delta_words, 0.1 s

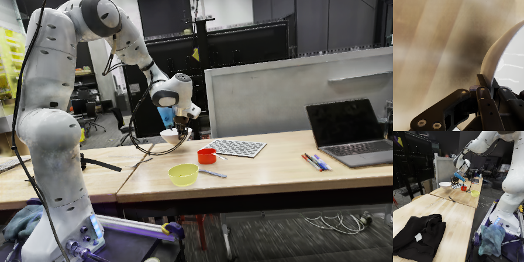R -121 309 1119, -19 86 47, -30 -51 81, 9. Camera 395, -3 25 97, 99 12 0

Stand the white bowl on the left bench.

R left 7 up 26 near 4 ccw 1 close 9
